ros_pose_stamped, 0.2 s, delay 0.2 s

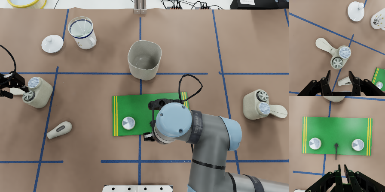R 285 -86 75, -1 0 -100, 9 -100 0, 17. L 455 450 134, -3 -19 -98, 33 -93 17, 60. Camera 189 -15 792, 35 -1 -94, -1 -100 1
right_pose: {position: {x: 0.2852, y: -0.0860, z: 0.0747}, orientation: {x: 0.999, y: 0.045, z: -0.004, w: 0.001}}
right_gripper: {position: 0.0167}
left_pose: {position: {x: 0.4549, y: 0.4504, z: 0.1344}, orientation: {x: 0.981, y: 0.166, z: -0.029, w: 0.093}}
left_gripper: {position: 0.0598}

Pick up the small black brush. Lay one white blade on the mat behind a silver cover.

right_pose: {position: {x: 0.2805, y: -0.0646, z: 0.0663}, orientation: {x: 0.999, y: 0.046, z: -0.004, w: -0.001}}
right_gripper: {position: 0.0158}
left_pose: {position: {x: 0.4552, y: 0.4505, z: 0.1345}, orientation: {x: 0.981, y: 0.166, z: -0.029, w: 0.093}}
left_gripper: {position: 0.0600}
